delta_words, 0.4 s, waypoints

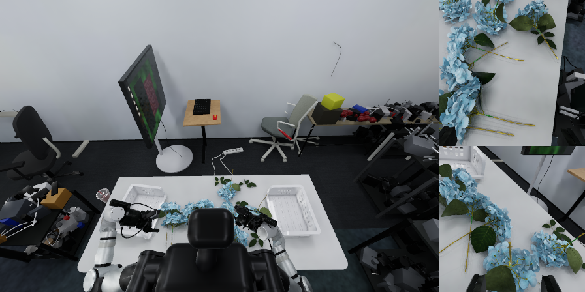R 90 1098 482, -67 43 61, 56 -25 79, 49. L -381 1040 400, 67 73 12, 27 -10 -96, 88. Camera 1366, -1 71 70, 100 1 0

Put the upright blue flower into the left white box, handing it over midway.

R left 46 down 39 away 41 tipaway 0 open 1
